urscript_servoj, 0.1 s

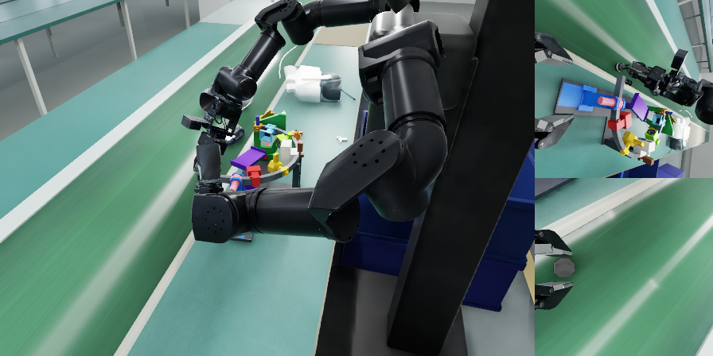R joints 101 -170 -57 -63 -96 23 -1, 535 19 75, 31 41 -86, 80 -60 0, 34. L joints 25 75 -3 -105 42 -1 -49, 359 301 201, 26 -79 -55, -94 -33 3, 64. Camera 52 989 788, 21 -79 -57, -97 -26 0
servoj([1.7551, -2.9588, -1.0022, -1.0924, -1.6697, 0.3963, -0.0144]) # right
rq_move(175) # right
servoj([0.4413, 1.3159, -0.0439, -1.8245, 0.7313, -0.0212, -0.8617]) # left
rq_move(103) # left

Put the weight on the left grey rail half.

servoj([1.7631, -2.9588, -1.0081, -1.0864, -1.6666, 0.3975, -0.0109]) # right
